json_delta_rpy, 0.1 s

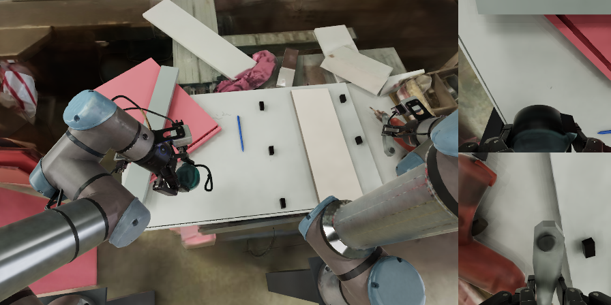R 408 -601 89, 50 -14 -86, 27 96 0, 27. L 315 39 123, -14 -50 -85, 97 -26 0, 70. Camera 70 8 772, 42 -12 -90, -13 -99 7

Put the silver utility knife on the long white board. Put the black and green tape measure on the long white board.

{"right": {"position": {"x": 0.1, "y": -0.1, "z": 2.3}, "grip": 0.00}, "left": {"grip": 0.35}}
